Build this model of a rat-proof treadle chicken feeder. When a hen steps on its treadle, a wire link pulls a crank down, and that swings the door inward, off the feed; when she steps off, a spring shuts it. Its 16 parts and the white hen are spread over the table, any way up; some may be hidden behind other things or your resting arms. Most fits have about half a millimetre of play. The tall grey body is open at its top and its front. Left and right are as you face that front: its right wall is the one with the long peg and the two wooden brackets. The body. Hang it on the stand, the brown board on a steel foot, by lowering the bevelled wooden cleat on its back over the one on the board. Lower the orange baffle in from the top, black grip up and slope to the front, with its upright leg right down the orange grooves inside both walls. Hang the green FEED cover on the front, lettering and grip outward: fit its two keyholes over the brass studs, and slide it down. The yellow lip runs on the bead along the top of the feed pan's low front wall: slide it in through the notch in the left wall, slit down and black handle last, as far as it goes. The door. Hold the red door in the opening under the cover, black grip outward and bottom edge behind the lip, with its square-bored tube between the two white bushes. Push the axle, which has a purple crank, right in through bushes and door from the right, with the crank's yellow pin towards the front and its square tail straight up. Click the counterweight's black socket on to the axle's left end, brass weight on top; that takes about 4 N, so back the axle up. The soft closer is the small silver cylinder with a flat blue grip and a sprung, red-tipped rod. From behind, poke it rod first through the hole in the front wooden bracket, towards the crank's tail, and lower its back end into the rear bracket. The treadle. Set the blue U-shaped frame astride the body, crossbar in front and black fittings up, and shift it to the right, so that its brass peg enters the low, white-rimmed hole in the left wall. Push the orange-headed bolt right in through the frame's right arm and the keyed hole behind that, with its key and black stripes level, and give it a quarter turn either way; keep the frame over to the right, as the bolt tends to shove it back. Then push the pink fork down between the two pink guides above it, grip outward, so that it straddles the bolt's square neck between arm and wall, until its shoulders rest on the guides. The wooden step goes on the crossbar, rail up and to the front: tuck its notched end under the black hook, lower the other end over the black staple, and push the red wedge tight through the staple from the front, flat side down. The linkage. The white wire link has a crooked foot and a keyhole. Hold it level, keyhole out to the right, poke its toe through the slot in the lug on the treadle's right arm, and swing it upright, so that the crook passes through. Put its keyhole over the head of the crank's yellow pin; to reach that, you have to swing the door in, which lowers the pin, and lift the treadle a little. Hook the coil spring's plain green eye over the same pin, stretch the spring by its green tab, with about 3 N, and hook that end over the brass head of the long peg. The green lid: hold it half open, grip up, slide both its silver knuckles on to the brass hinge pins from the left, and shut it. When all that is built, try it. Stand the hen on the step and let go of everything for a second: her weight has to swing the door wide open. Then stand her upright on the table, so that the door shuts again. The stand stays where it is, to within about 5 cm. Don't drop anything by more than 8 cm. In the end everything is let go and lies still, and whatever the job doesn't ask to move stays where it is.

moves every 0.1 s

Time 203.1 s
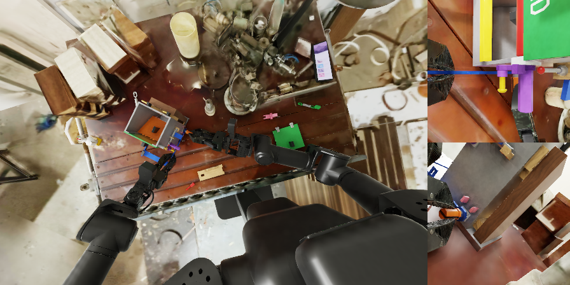C589 R468669264406519527532571563015e612640225 L449670238527580554590500456005e428551147

R496500502e497497509
R496500502e498497510
R497500502
hold
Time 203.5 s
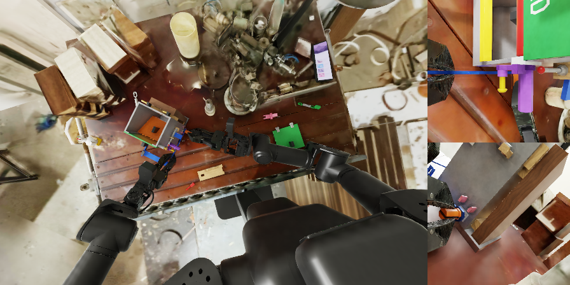C589 R467669265406520526532571563015e611640227 L449670238527580554590500456005e428551147

R500500500
hold
R501500500
R502500499
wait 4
